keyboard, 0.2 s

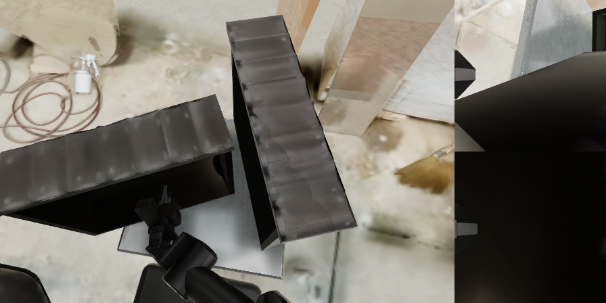R -221 816 226, -13 44 89, 97 -14 21, 0. L -484 817 253, 78 63 -1, 3 -5 -100, 0. Camera 872, -4 92 40, 100 4 0

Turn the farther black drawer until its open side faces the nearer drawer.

R> a5 w2 q2
